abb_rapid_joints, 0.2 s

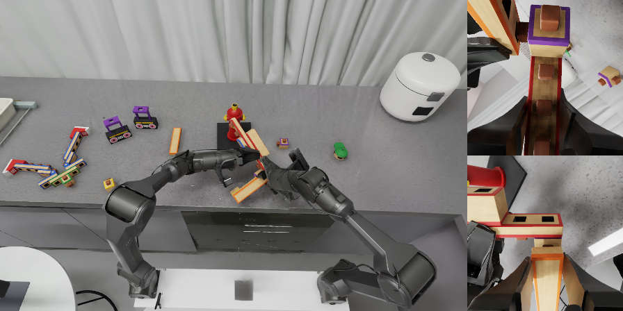R joints 37 71 -60 2 45 81, 265 -81 127, 48 40 -78, -53 -58 -62, 31. L joints -24 102 -62 72 -58 80, 341 -48 139, 21 -97 -10, 63 22 -75, 31. Camera -145 11 870, 55 1 -83, 3 -100 0
T_ROB_R: MoveAbsJ [37.4,70.7,-60.4,2.1,44.6,80.9], vmax, fine, tool0;
T_ROB_R: g_MoveTo 30.9;
T_ROB_L: MoveAbsJ [-23.7,101.5,-62.4,72.1,-58.3,80.3], vmax, fine, tool0;
T_ROB_L: g_MoveTo 31.2;

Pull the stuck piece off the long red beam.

T_ROB_R: MoveAbsJ [37.0,71.2,-60.4,2.5,44.3,81.3], vmax, fine, tool0;
T_ROB_R: g_MoveTo 0.0;
T_ROB_L: MoveAbsJ [-23.6,101.5,-62.5,72.2,-58.4,80.2], vmax, fine, tool0;
T_ROB_L: g_MoveTo 0.0;
